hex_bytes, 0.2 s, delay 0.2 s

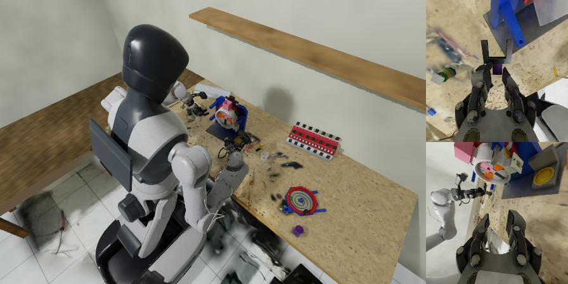R 94 978 811, -16 29 94, 56 82 -16, 38. L -91 1027 1103, 48 87 5, 38 -16 -91, 19. Camera 1164, 0 77 63, 100 0 0

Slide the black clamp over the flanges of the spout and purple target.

800800800800800800B0D7F297D8137BE85182AFFF
